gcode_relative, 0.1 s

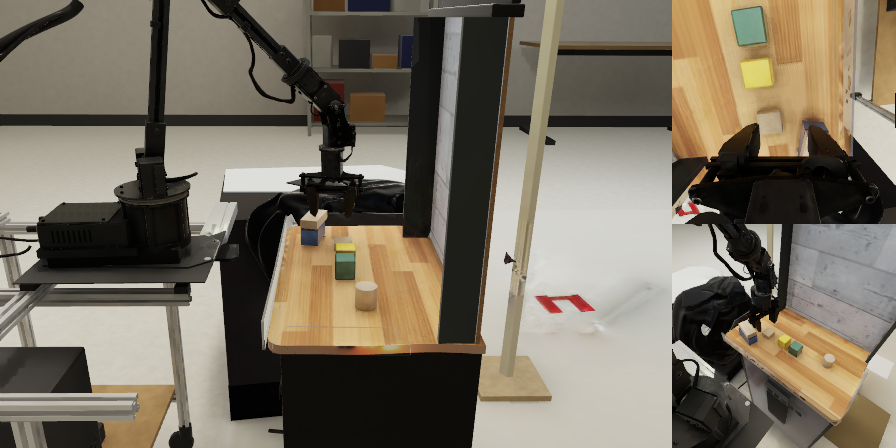R 256 72 74, 1 0 -100, -98 19 -1, 44. Camera 198 -774 359, 7 94 -35, 100 -8 0

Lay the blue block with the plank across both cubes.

G91 G1 X-2.3 Y9.9 Z1.1 A-0.2 B-0.1 C-0.5 S45.1
